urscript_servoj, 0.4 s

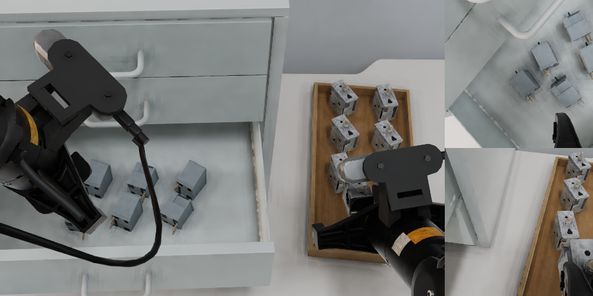R joints 20 108 -40 22 -31 -13, 411 -171 124, 80 15 -58, 18 -98 0, 22. L joints -34 95 -73 9 49 14, 364 136 248, 45 -10 -89, -67 -70 -25, 32. Camera -1 -3 765, 60 -1 -80, -1 -100 1
servoj([0.3575, 1.8932, -0.6922, 0.3768, -0.5367, -0.2278]) # right
rq_move(198) # right
servoj([-0.6019, 1.6662, -1.2794, 0.1652, 0.8509, 0.2458]) # left
rq_move(173) # left

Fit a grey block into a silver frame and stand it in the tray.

servoj([0.3484, 1.9067, -0.6932, 0.3704, -0.5207, -0.2281]) # right
rq_move(255) # right
servoj([-0.5799, 1.7614, -1.3304, 0.1416, 0.9053, -0.0790]) # left
rq_move(171) # left
